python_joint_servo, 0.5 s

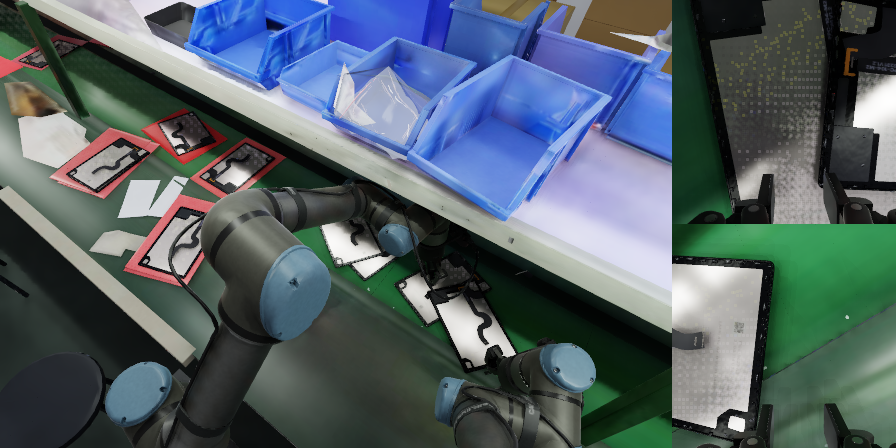R joints -70 -101 -129 -28 95 52, 495 -244 40, 17 13 -98, -51 -84 -20, 36. L joints -100 -128 -84 -59 81 22, 653 11 30, -2 -17 -99, -53 -84 16, 36. Camera 51 -115 975, 50 37 -78, 59 -80 0
right.servo_j([-1.224, -1.767, -2.249, -0.492, 1.664, 0.903])
right.gripper.move(0.036)
left.servo_j([-1.746, -2.225, -1.462, -1.028, 1.419, 0.379])
left.gripper.move(0.036)

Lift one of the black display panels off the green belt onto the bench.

right.servo_j([-1.242, -1.833, -2.168, -0.511, 1.691, 0.934])
left.servo_j([-1.779, -2.308, -1.314, -1.129, 1.419, 0.390])
